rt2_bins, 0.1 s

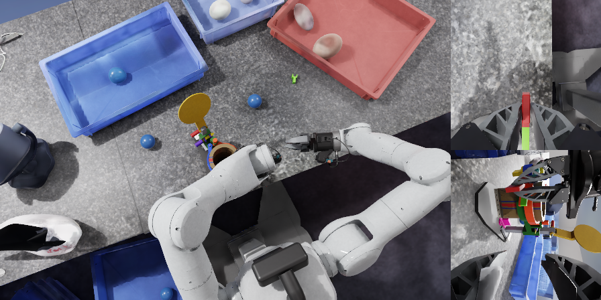R 361 -263 197, 40 88 -26, 17 21 96, 44. L 322 -134 162, 3 -22 -97, -100 7 -4, 8. Camera 191 77 1257, 22 -10 -97, -41 -91 0

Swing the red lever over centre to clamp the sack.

0 128 128 128 128 128 128 115 132 128 128 128 129 139 255
